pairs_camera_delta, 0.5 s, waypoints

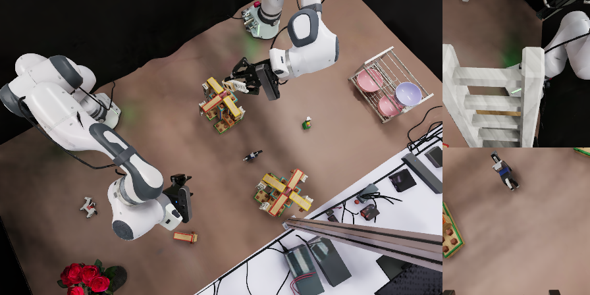R -127 152 1003, 42 -22 88, 7 98 20, 65. L 31 -226 893, -86 16 48, -45 -70 -56, 32. Camera 1329, 0 -23 -97

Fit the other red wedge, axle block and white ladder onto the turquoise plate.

R: position x=-75 y=+178 z=+97 rotation rx=-17.8 ry=-9.6 rz=+7.6 grip=+1 | L: position x=+0 y=+0 z=+0 rotation rx=+0.0 ry=+0.1 rz=+0.0 grip=-32
